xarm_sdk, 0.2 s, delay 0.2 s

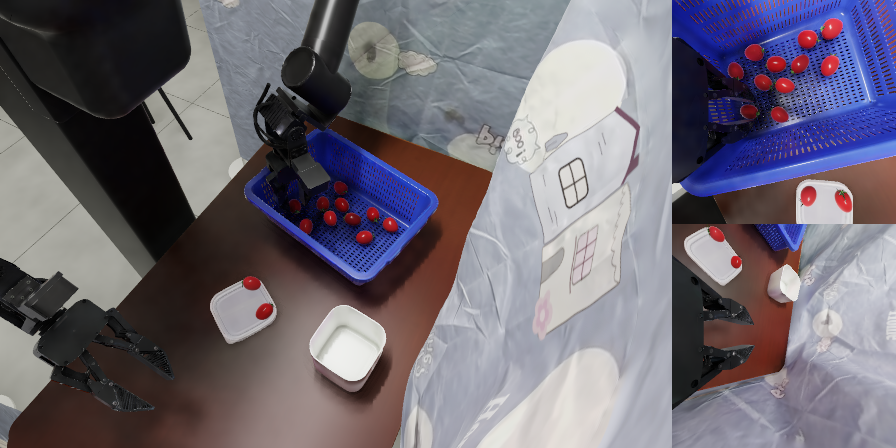R 160 -300 184, 78 0 -63, 10 -99 12, 40. L 87 167 35, 0 0 -100, -50 -87 0, 37. Camera 453 -306 803, -27 50 -82, 88 48 0
right.set_servo_cartesian([159.6, -299.6, 183.8, 169.1, -50.0, 14.1])
right.set_gripper_position(329)
left.set_servo_cartesian([87.2, 167.1, 34.6, 179.9, 0.0, -29.9])
left.set_gripper_position(306)

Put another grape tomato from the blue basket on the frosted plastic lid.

right.set_servo_cartesian([159.7, -299.5, 183.8, 169.2, -50.0, 14.1])
right.set_gripper_position(325)
left.set_servo_cartesian([86.7, 166.6, 31.3, 179.9, -0.1, -29.9])
left.set_gripper_position(193)
